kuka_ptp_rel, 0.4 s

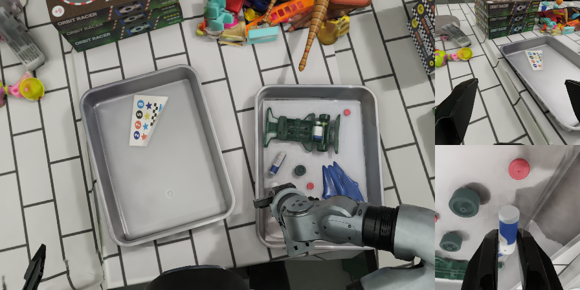R joints -112 -87 112 -50 -38 -15 54, 195 -135 26, 29 4 -96, -17 99 -1, 13. L joints 8 44 98 -44 -35 86 -83, 151 287 176, 91 -34 -25, -34 -94 7, 82. Camera 159 -17 779, 18 -2 -98, -10 -100 0

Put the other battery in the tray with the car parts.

R: PTP_REL {A1 1.52, A2 0.92, A3 0.74, A4 -0.07, A5 -1.59, A6 2.11, A7 0.04}
R: GRIP(0.0)
